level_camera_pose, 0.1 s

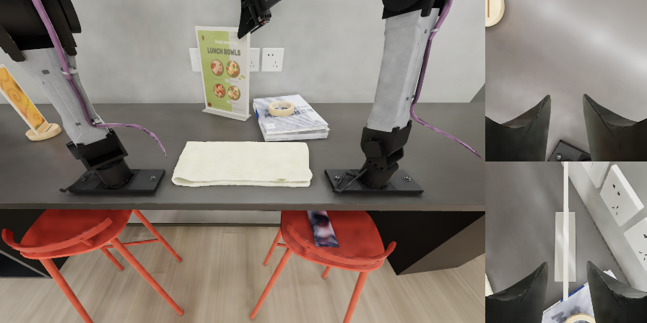R 1 50 712, -78 49 38, 43 -1 90, 41. L -488 129 528, -30 79 54, 87 0 49, 33. Camera 343, 0 64 77, 100 0 0
R500513428422549538543499590041 L378532382470579554587500549033

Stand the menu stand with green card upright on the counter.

R498514429422549539545500589040
